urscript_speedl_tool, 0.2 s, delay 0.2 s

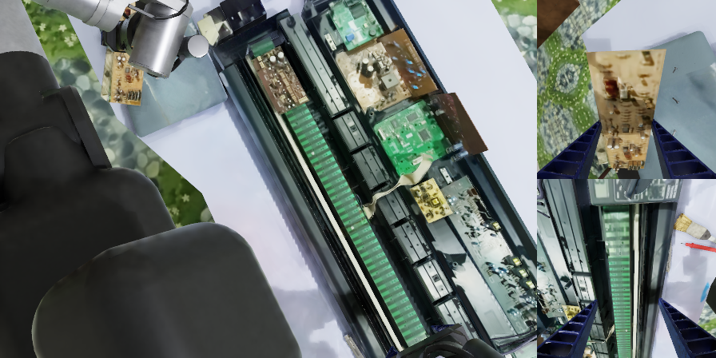R 255 1066 -100, 2 99 12, -89 7 -45, 77. L -269 1096 463, -37 86 36, 92 38 6, 62. Camera 1227, 0 99 17, 100 0 0

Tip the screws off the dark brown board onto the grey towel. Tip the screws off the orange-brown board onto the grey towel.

speedl(in_tool([0.000, 0.000, 0.000, 0.00, 0.00, 0.00]), a=5) # right
rq_move(61) # right
speedl(in_tool([0.002, 0.001, 0.000, 0.00, -0.02, 0.00]), a=5) # left
rq_move(201) # left
